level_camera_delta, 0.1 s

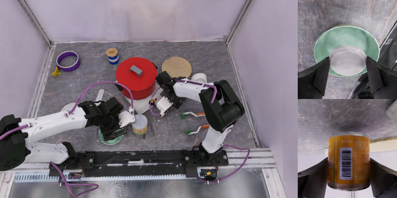R 180 846 500, 28 88 38, -72 -7 69, 66. L -166 837 270, 26 96 8, 32 -1 -95, 67. Camera 903, 1 88 47, 100 -1 0

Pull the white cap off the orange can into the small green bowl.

R516508496504501486459 L502526501502504501459
